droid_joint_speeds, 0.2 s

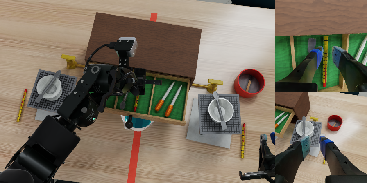R joints -53 32 42 121 49 27 -25, 224 -270 251, 83 23 -51, 26 -97 0, 13. L joints -26 -6 30 76 -36 26 65, 349 8 114, 34 -32 -88, -3 -94 33, 14. Camera 66 -31 899, 31 5 -95, 16 -99 0

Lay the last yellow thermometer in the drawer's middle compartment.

[0.00, 0.00, 0.00, 0.00, 0.00, 0.00, 0.00, 0.86, 0.00, -0.02, -0.01, 0.03, -0.02, -0.03, 0.00, 0.86]
